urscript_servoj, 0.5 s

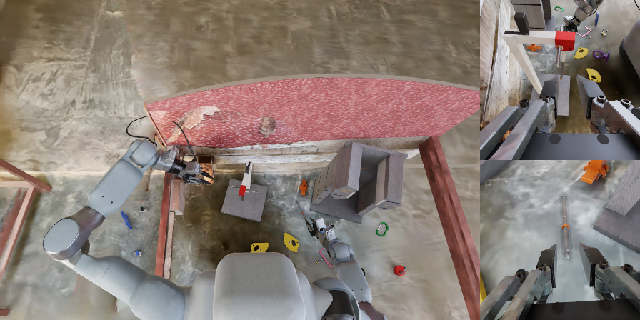R joints -86 54 24 81 20 -7 -19, 362 -343 42, 65 25 -72, 37 -93 0, 27. L joints -25 -27 66 -88 -50 2 72, 442 142 465, -13 -76 -64, -98 18 0, 22. Camera 53 30 1549, 40 -1 -91, -1 -100 0
servoj([-1.5029, 0.9505, 0.4230, 1.4093, 0.3465, -0.1237, -0.3264]) # right
rq_move(186) # right
servoj([-0.4354, -0.4640, 1.1590, -1.5371, -0.8796, 0.0402, 1.2624]) # left
rq_move(199) # left

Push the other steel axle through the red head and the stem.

servoj([-1.4142, 0.9827, 0.3737, 1.3274, 0.3161, -0.1312, -0.3239]) # right
rq_move(184) # right
